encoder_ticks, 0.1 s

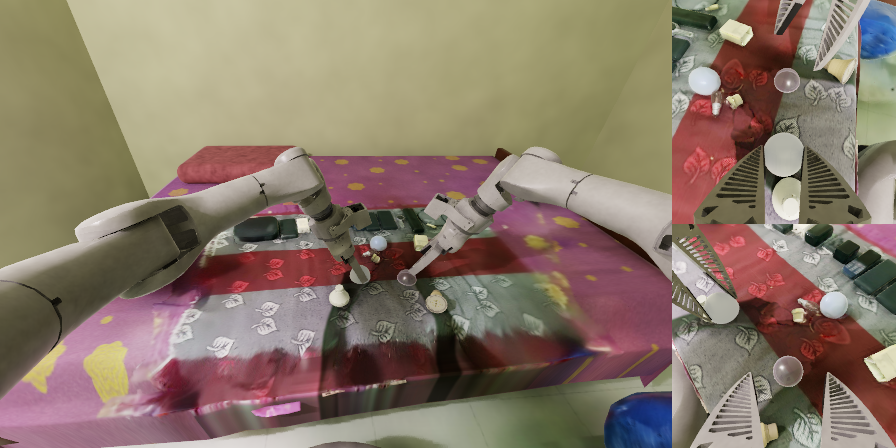R joints 20 -49 -72 -73 29 -45 57, 656 -221 89, 24 39 -89, 85 -53 0, 93. L joints -19 19 70 -72 -21 61 -52, 619 -40 79, 14 -40 -91, -94 -34 0, 51. Base. Camera 44 24 615, 84 0 -54, 0 -100 0
2276,1486,1233,1212,2374,1534,2695,93,1831,2267,2842,1234,1804,2738,1460,51,0,0,2048

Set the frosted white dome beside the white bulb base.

2266,1498,1231,1227,2373,1543,2687,86,1840,2264,2842,1242,1806,2728,1467,47,0,0,2048
